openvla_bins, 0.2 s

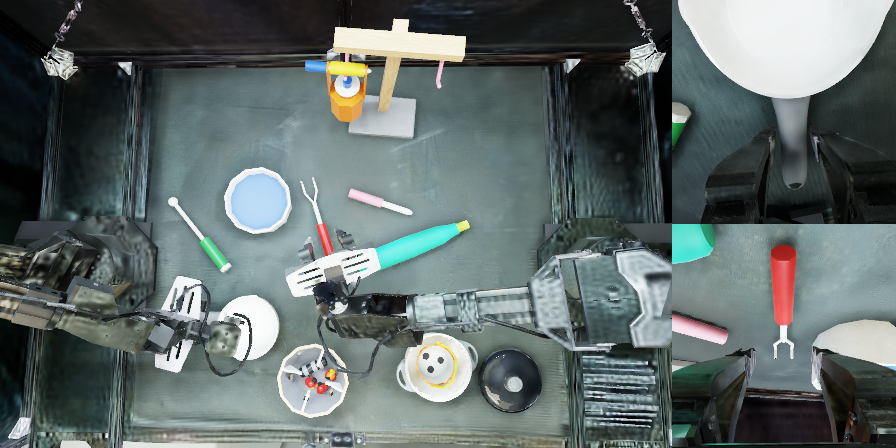R -22 25 776, -15 -45 88, -95 30 -1, 42. L -254 173 801, 10 13 99, -21 97 -11, 24. Camera 843, -3 -11 -99

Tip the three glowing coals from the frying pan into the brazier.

128 128 128 128 128 128 164 128 128 128 128 128 128 0
